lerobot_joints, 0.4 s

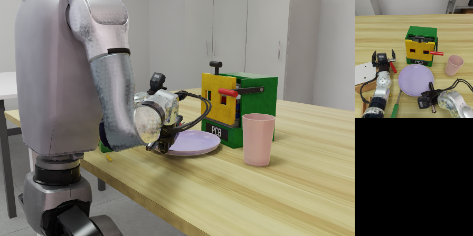R joints -5 -20 35 -17 -57 8 58, 229 -8 20, 37 50 -78, -78 -29 -56, 5. L joints -25 6 6 37 2 -23 11, 423 199 124, 97 20 12, -21 98 7, 84. Camera -265 -676 291, 61 76 -22, 78 -62 0
{"right_j1.pos": -5.3, "right_j2.pos": -20.1, "right_j3.pos": 34.6, "right_j4.pos": -17.2, "right_j5.pos": -56.8, "right_j6.pos": 8.2, "right_j7.pos": 58.3, "right_grip.pos": 6, "left_j1.pos": -25.2, "left_j2.pos": 5.5, "left_j3.pos": 6.3, "left_j4.pos": 37.4, "left_j5.pos": 2.4, "left_j6.pos": -22.9, "left_j7.pos": 11.4, "left_grip.pos": 100}

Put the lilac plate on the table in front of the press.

{"right_j1.pos": -5.5, "right_j2.pos": -20.0, "right_j3.pos": 34.6, "right_j4.pos": -16.4, "right_j5.pos": -56.8, "right_j6.pos": 7.5, "right_j7.pos": 57.1, "right_grip.pos": 0, "left_j1.pos": -25.2, "left_j2.pos": 5.5, "left_j3.pos": 6.3, "left_j4.pos": 37.4, "left_j5.pos": 2.4, "left_j6.pos": -22.9, "left_j7.pos": 11.4, "left_grip.pos": 100}
